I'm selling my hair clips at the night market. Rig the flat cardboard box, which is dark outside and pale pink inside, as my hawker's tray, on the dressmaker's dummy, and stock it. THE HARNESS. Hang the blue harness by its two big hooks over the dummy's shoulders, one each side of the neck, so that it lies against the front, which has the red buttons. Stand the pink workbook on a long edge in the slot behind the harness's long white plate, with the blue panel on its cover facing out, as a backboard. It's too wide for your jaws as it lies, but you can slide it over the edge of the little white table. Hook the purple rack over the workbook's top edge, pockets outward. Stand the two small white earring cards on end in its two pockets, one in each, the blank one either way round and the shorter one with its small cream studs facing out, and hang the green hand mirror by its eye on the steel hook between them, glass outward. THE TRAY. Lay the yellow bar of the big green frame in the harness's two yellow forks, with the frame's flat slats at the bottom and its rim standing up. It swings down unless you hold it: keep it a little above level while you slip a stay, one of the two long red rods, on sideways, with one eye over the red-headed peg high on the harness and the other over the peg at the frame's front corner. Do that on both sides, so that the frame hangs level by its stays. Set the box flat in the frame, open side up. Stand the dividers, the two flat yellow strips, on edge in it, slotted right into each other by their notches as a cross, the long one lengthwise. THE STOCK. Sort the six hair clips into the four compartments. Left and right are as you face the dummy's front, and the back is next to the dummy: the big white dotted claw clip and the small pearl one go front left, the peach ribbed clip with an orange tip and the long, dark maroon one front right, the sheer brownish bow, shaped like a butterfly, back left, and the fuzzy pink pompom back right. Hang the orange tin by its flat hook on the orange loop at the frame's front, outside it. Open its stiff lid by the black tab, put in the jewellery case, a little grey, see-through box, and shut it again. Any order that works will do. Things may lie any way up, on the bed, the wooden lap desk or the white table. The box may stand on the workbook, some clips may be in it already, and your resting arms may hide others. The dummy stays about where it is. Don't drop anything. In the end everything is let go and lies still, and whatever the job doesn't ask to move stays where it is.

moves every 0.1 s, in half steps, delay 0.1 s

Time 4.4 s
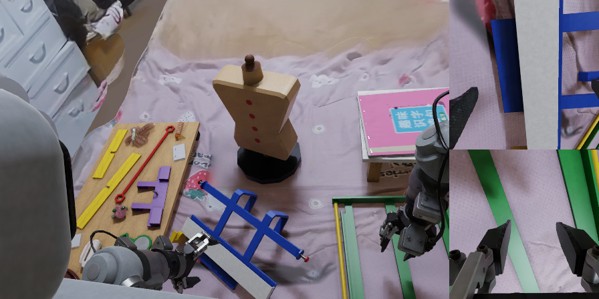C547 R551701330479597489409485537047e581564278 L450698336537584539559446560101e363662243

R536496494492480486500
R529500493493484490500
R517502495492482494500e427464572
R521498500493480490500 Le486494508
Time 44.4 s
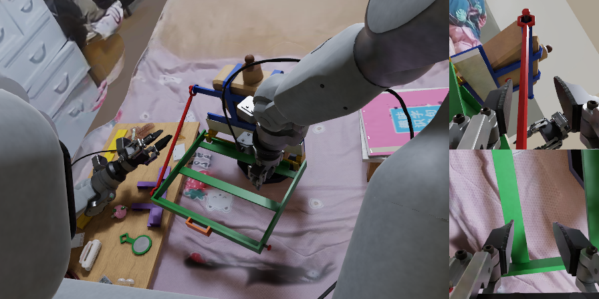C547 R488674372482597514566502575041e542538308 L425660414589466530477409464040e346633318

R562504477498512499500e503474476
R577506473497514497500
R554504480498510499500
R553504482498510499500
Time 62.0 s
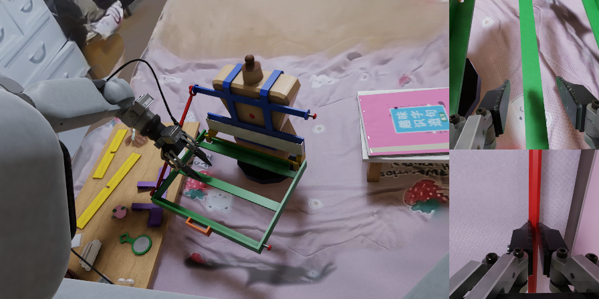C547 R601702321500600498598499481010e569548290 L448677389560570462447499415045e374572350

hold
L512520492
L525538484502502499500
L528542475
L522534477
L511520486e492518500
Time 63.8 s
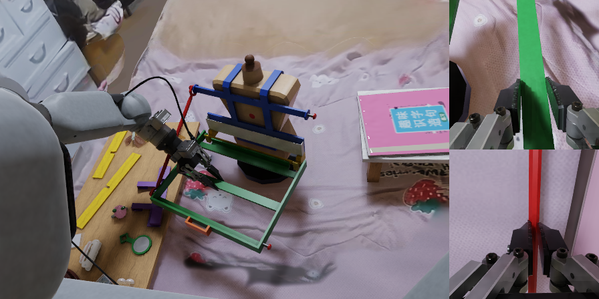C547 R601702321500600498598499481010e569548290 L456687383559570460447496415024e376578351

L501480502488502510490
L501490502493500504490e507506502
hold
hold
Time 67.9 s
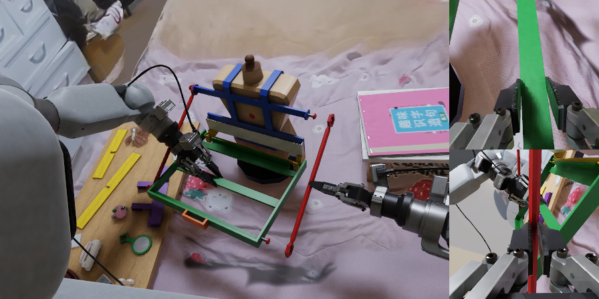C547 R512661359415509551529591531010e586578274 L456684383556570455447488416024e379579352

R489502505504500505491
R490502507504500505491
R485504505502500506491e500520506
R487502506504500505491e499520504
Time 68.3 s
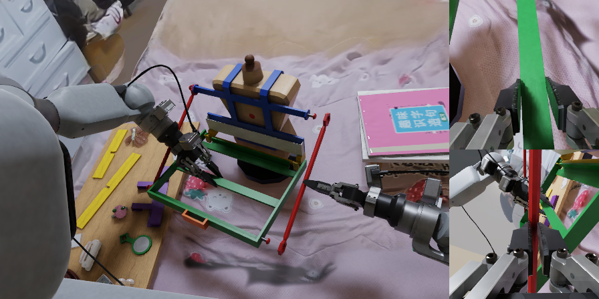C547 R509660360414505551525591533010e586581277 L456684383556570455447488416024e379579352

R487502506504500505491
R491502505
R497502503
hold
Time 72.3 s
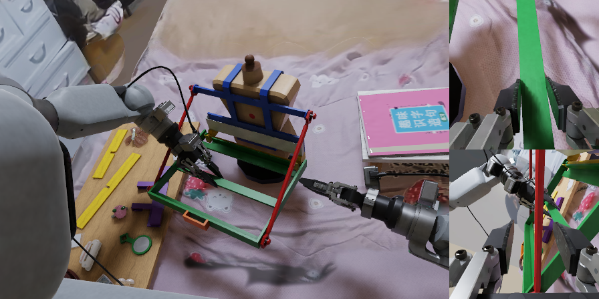C547 R508660360414501551522591536041e587585275 L456685384557570457447490416024e379578352

L498510499507500496490
L498514499509502495490
L498512499509500495490
L498506499
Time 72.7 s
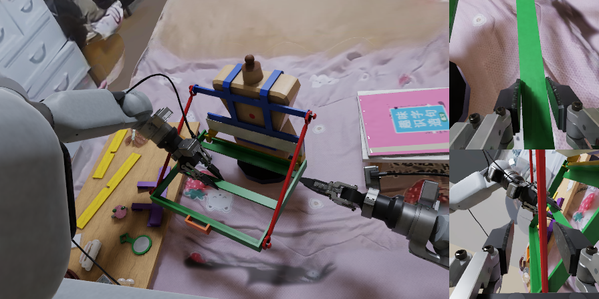C547 R508660360414501552522591536041e587585274 L456687384559571461447497415024e377578351

hold
hold
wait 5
R526498505495502491500 L499502498498502501518
R555496511491504484500 L499500498498502501518
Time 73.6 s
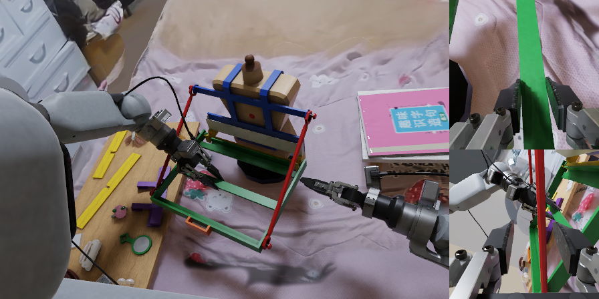C547 R510661360414504551525591533041e587584272 L456687383559571461447498415025e376578351

R573488514492504481500 L502502501500500500516
R574490511494504479500 L501502502500500500505
R577492513494506479500
R547492509496504487500 Le489510497
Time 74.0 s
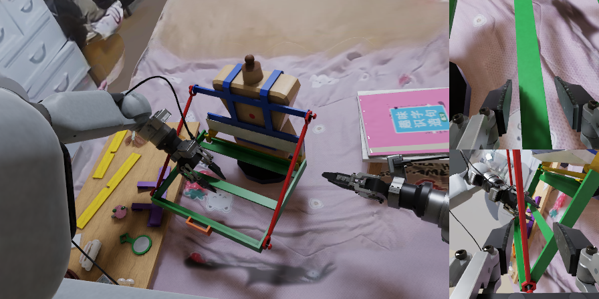C547 R525660362418520553539588527041e589579263 L456687383559570461446498416041e375578351

R547496505496504487495 L492490509e482506495
R560502497492504481495 L482476516
R575500501493506477500 L475472522
R545494505496504487500 L486482515
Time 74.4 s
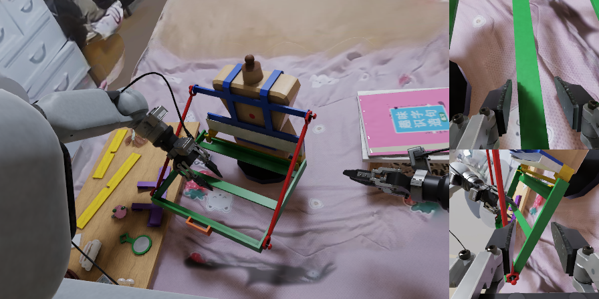C547 R535661361422531553548585521037e590577255 L453684384559570460446498416041e373578350

R546496501496504487500 L477482507503494503505
R560506491494506481500 L465476500502494508505
R573504493496508478500 L453472497502494508500
R568504490494506479495 L447476484503490510506
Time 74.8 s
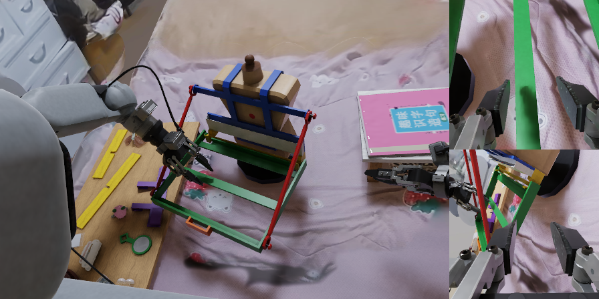C547 R546663360428544554560579516037e590577246 L448679386558573464449498414045e368573347

R567506488494506479495 L436482475501484512505
R567508488496508478500 L435482469501484512500
R538500495499506488500 L462490478500492508500
R534498494499504488500 L462488478501492504505
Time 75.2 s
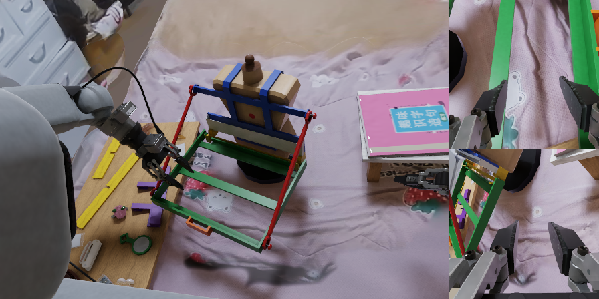C547 R560666356438557554572569509032e590584235 L436675382556577471458496410050e357564339

R549512481496504480500 L445486477503486503505
R559510482498508480500e489528457 L430484475502480506500
R534504488499506488500 L461490480501488504500
R535516477495504485500 L462492490502488501507e454500457
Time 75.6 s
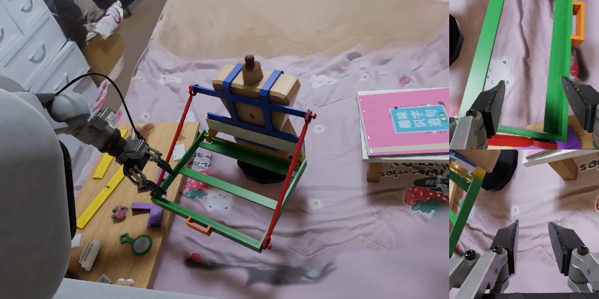C547 R569668353448565555580560504032e588591226 L425672378556580477467497406055e346560330

R547524467494506481500 L442492494504482501507
R556528465494508479500 L429488498506478500505
R531516478494504487500 L459492495502488501500
R527516477497504488500 L463510501502488501500
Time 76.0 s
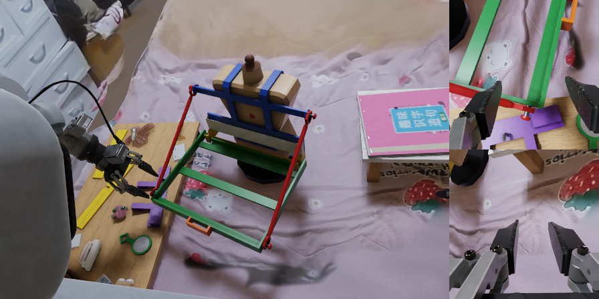C547 R579672348460573555587549498032e587590221 L414670377558580486478500403061e336561319

R538526468495506483500 L447526505503486503500
R550532458494508479500 L431538506502482506500
R527516477499504488500 L458522506501488504500
R525516478499504488500 L472532498499492502500
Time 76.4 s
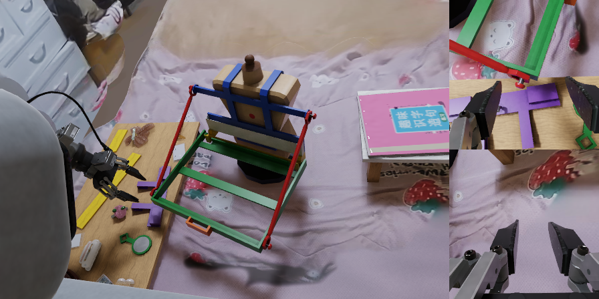C547 R588677341472579554592538492032e585589217 L405675378557582493487501401061e331564314

R538526466495506483500 L474550495499492502500
R544532458494508481500 L465566487497490503500
R522520475499504488500 L474544491497494503500
R519522473499504490500 L483532492
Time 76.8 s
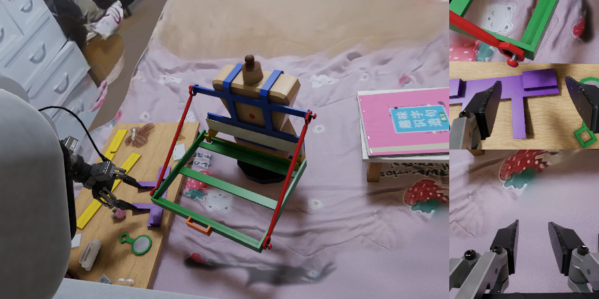C547 R597683334485584552596526487032e583589211 L400684377557582496492500400061e329567313

R533530463497506484500e492486481 L490534495498496501500
R540538451495508483500e490484480 L488542489
R520524469497504488500 L489528491
R519522473497504490500 L491514497
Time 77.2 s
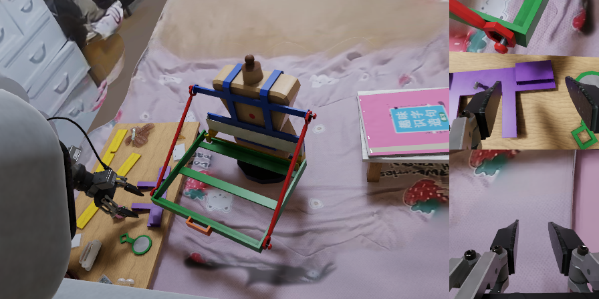C547 R604688327495586551597516482032e582587208 L399689375557582496493500400061e329568314

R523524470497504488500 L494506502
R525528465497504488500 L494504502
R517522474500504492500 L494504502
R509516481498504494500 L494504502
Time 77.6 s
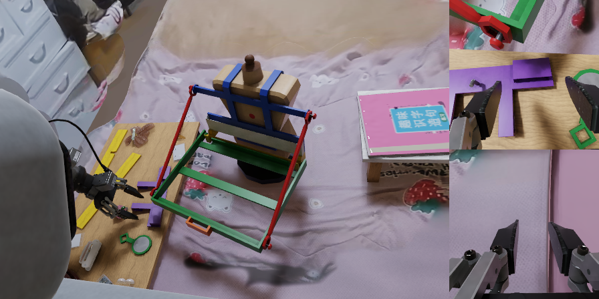C547 R610692321505586550597507478032e580587205 L399690375557582496494499400061e329568314

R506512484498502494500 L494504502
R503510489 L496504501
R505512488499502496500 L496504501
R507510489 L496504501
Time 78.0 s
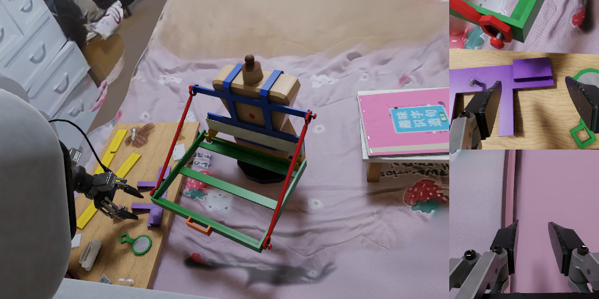C547 R612694318509587549597504477032e579586204 L398690375557582496494500400061e329568314

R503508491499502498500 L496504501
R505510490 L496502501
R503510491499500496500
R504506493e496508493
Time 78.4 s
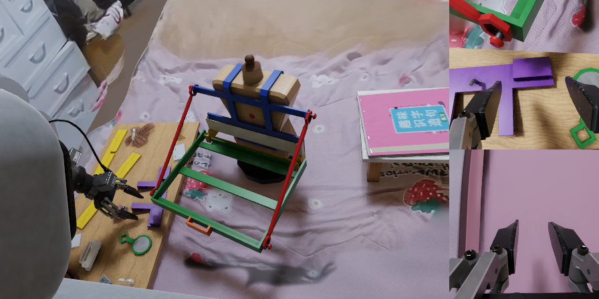C547 R614696316511587549597501475032e579586203 L398690375557582496494499400061e329569314

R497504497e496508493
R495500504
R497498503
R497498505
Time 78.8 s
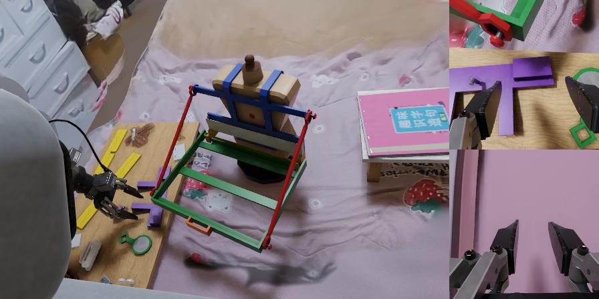C547 R614697315512587548597500475032e579587203 L398690375557582496494499400061e329569314

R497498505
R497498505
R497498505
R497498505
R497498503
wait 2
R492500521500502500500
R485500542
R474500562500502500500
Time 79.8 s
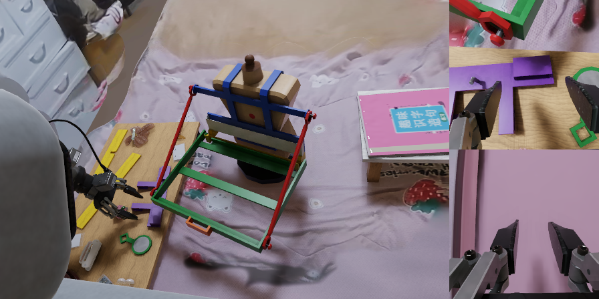C547 R613697318513587548597500474032e580587205 L398690375557582496494499400061e329569314

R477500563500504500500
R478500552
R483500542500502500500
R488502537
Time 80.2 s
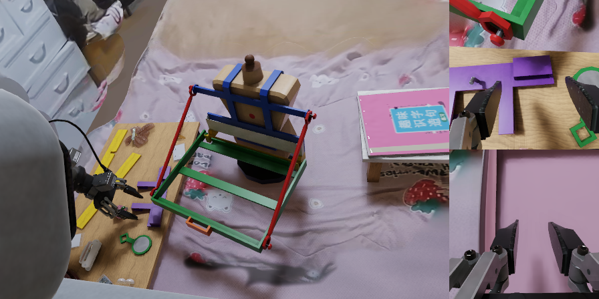C547 R609697330514587548596500472032e584588213 L398690375557582496494499400061e329569314

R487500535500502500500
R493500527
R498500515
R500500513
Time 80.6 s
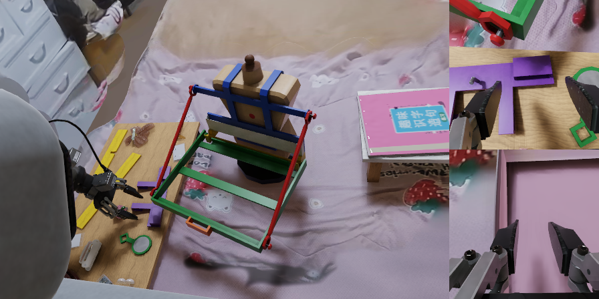C547 R607696336514587548596501471032e586588219 L398690375557582496494499400061e329569314

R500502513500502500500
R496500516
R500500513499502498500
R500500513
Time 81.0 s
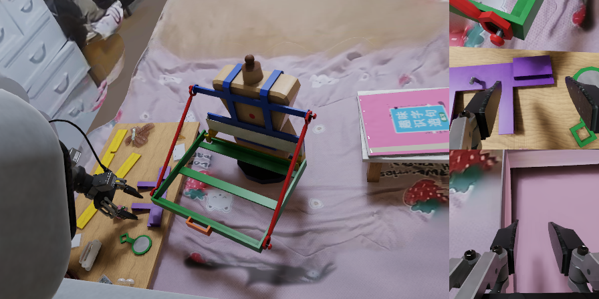C547 R606697339514587548595501470032e587588221 L398690375557582496494499400061e329569314

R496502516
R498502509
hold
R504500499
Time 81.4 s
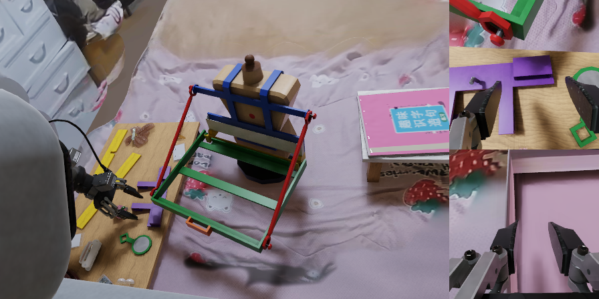C547 R605697341515587548595500470032e588588223 L398690375557582496494499400061e329569314

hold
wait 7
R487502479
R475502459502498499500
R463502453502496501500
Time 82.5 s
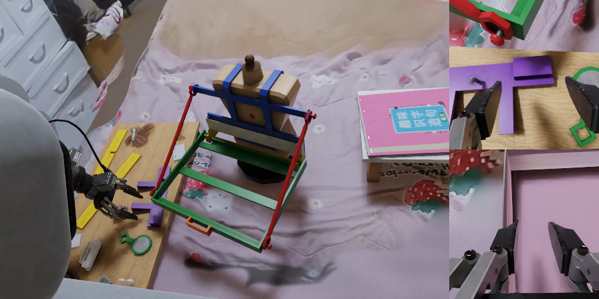C547 R605696338516586548595500470032e587588221 L398690375556582496494499400061e329569314

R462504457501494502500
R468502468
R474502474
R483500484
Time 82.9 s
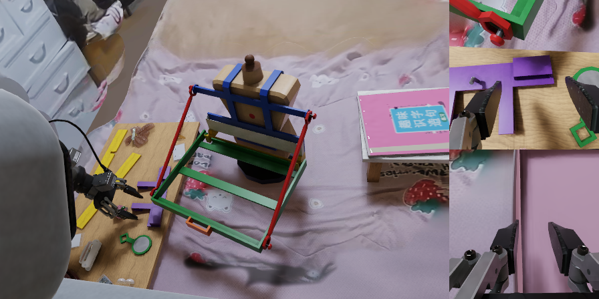C547 R599697330514586549596500472032e584588212 L398690375556582496494499400061e329569314

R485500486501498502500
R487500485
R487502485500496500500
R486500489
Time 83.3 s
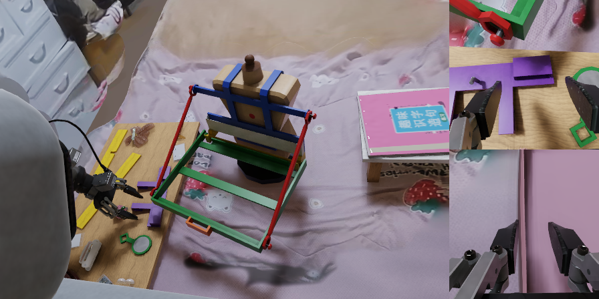C547 R597697327513586549596500473032e582588209 L398690375556582496494499400061e329569314

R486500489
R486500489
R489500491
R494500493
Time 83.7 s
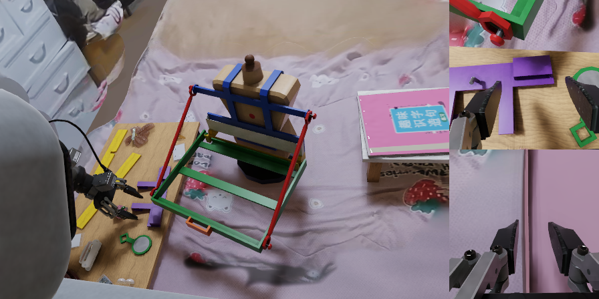C547 R596697325513586549596500473032e581588207 L398690375556582496494499400061e329569314

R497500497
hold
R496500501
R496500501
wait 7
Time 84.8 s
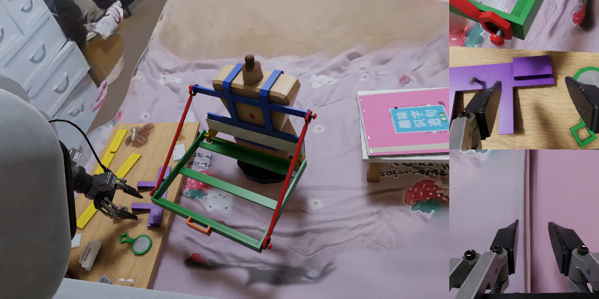C547 R595697324513586549596500474032e581588207 L398690375556582496494499400061e329569314

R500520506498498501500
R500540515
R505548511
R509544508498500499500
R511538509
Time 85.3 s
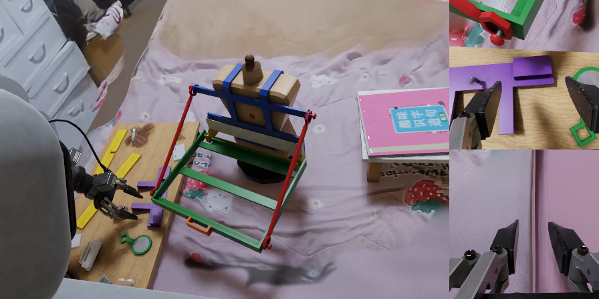C547 R594703328512586549597501475032e584588213 L398690375556582496494499400061e329569314

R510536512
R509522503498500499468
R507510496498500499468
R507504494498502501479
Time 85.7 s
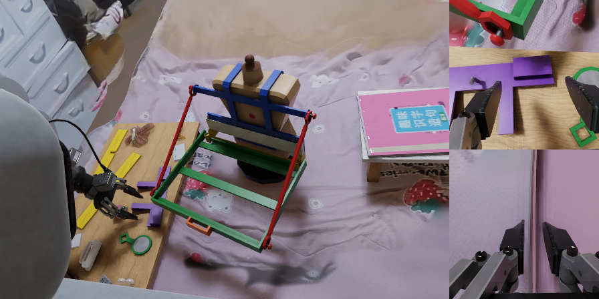C547 R595708330512586549597500476012e587588220 L398690375556582496494499400061e329569314

R505502494
R503502497
R503502497
R505480496
R505456496
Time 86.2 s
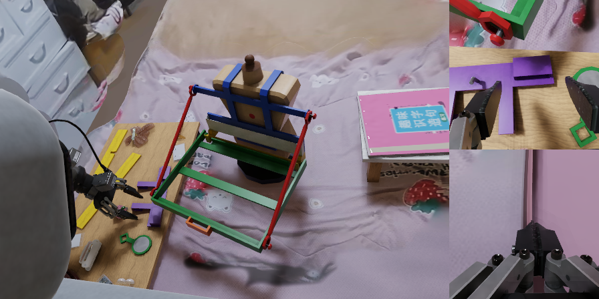C547 R595708330512587548597500476004e586588219 L398690375556582496494499400061e329569314

R503440503
R501438510
R502462508
R504482507
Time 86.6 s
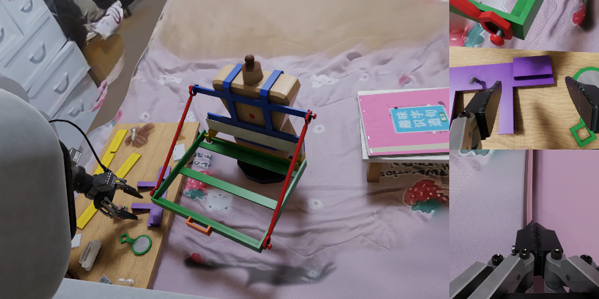C547 R595698330512587548597501475004e584588213 L398690375556582496494499400061e329569314

R504496501
R505496503
R505496503
R505496503
R505496503
R505496503
R504498501
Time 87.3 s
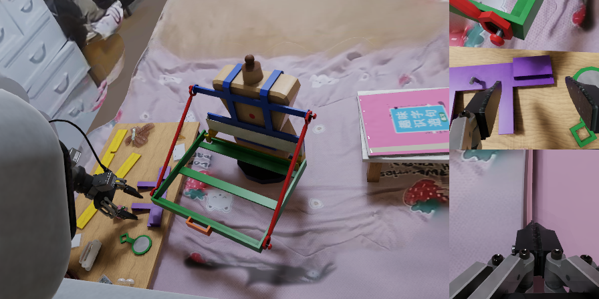C547 R595698330512587548597501476004e584588212 L398690375556582496494499400061e329569314

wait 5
R485480513501506498497
R469460524505510496497
R446446535508508500497
R443444534507508502497
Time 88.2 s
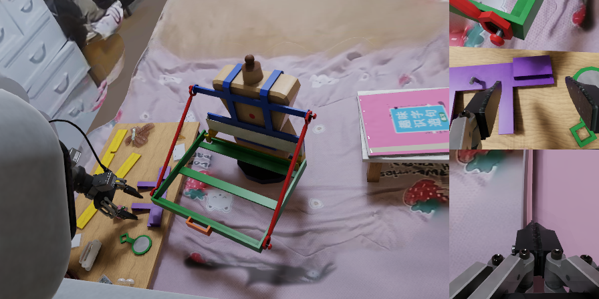C547 R593693332517586548595499469004e583589212 L398690375556582496494499400061e329569314

R441444534505506503497
R441444534504506501497
R441444532504504501497
R438442531505500503497
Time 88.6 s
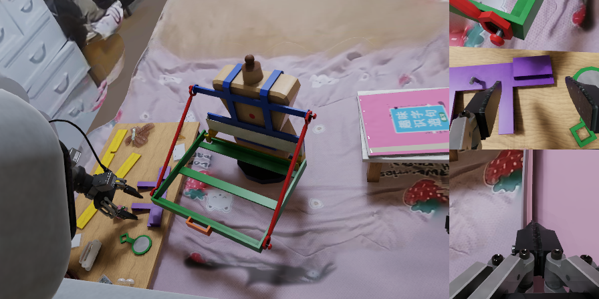C547 R584682338520585549593501463004e584590213 L398690375556582496494499400061e329569314

R441442528
R441444526505498503497
R439444526
R440444524
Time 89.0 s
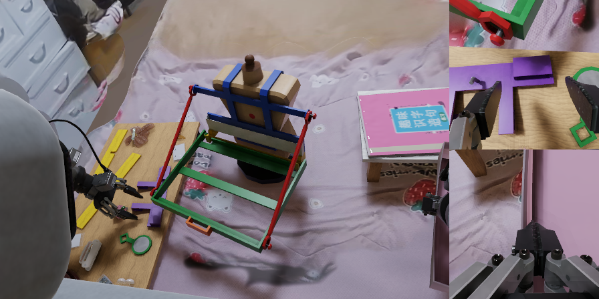C547 R572670343518584551592503461004e586590217 L398690375556582496494499400061e329569314

R439444526502494501497
R438446524503492503497
R440446522502490501497
R440446522502490501497
